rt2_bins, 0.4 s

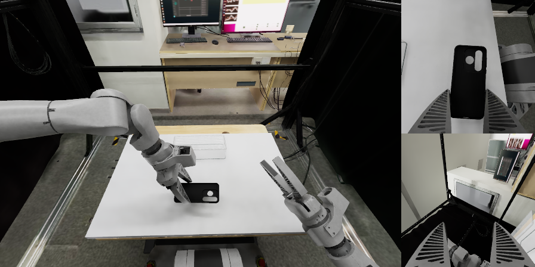R 326 -191 240, 73 55 40, 52 -8 -85, 103. L 329 65 76, -8 -34 -94, -100 5 6, 75. Base. Camera 50 27 641, 71 -2 -70, -3 -100 0

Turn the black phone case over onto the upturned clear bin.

0 151 134 127 114 130 146 35 141 109 160 92 151 145 181 128 128 128
